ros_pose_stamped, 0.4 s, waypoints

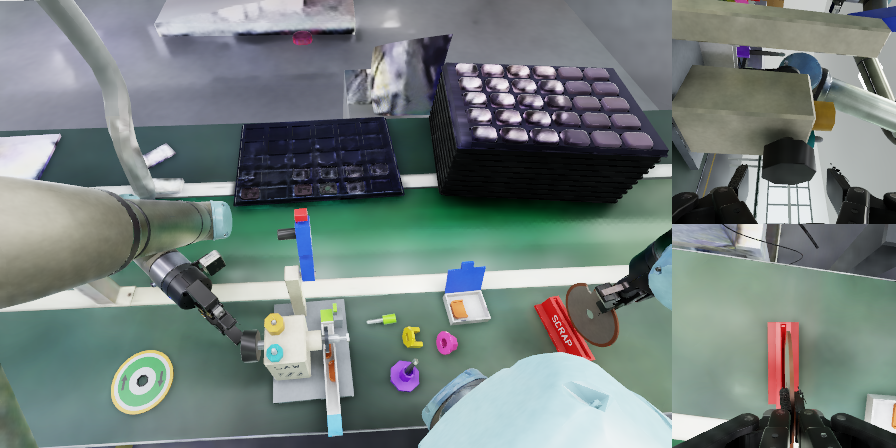R 294 -467 169, 0 0 -100, -13 99 0, 4. L 294 203 122, -67 -74 5, 8 0 100, 66. Camera 86 26 770, 56 -3 -83, -5 -100 0
right_pose: {position: {x: 0.2942, y: -0.4671, z: 0.1688}, orientation: {x: 0.067, y: -0.998, z: 0.000, w: 0.001}}
right_gripper: {position: 0.0041}
left_pose: {position: {x: 0.2937, y: 0.2026, z: 0.1224}, orientation: {x: 0.648, y: -0.230, z: -0.283, w: 0.669}}
left_gripper: {position: 0.0662}

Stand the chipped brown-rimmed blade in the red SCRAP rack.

right_pose: {position: {x: 0.2935, y: -0.4733, z: 0.1588}, orientation: {x: 0.068, y: -0.998, z: -0.009, w: 0.001}}
right_gripper: {position: 0.0000}
left_pose: {position: {x: 0.2937, y: 0.2026, z: 0.1225}, orientation: {x: 0.648, y: -0.231, z: -0.283, w: 0.669}}
left_gripper: {position: 0.0660}
